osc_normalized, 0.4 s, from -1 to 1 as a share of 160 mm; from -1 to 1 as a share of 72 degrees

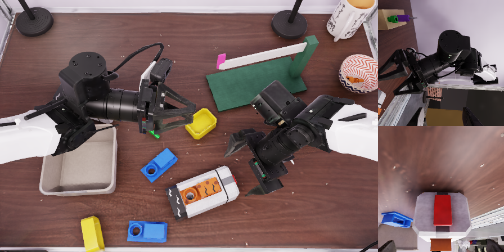R 193 -114 79, -22 50 -84, -91 -42 -2, 94. L 262 1 230, -7 -99 -9, -3 -9 100, 40. Camera 3 0 723, 43 0 -90, 0 -100 0

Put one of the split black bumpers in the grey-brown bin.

[-0.066, 0.089, -0.180, -0.007, 0.006, 0.009, -1.00, 0.000, 0.000, 0.000, 0.000, 0.000, 0.000, 0.14]
